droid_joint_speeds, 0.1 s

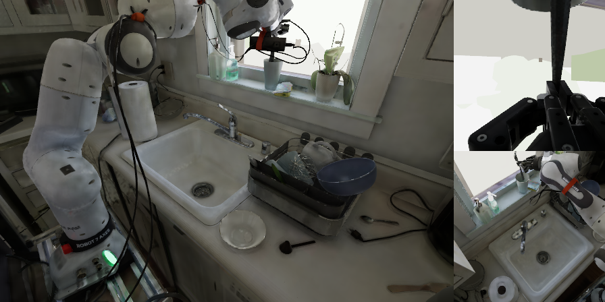R joints 7 27 -10 -68 61 149 -61, 879 41 491, 85 39 -37, -41 91 1, 10. Camera 2 -584 589, 57 61 -55, 72 -69 -1

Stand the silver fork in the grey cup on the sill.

[-0.02, 0.03, 0.08, -0.17, 0.16, 0.14, -0.25, 1.00]
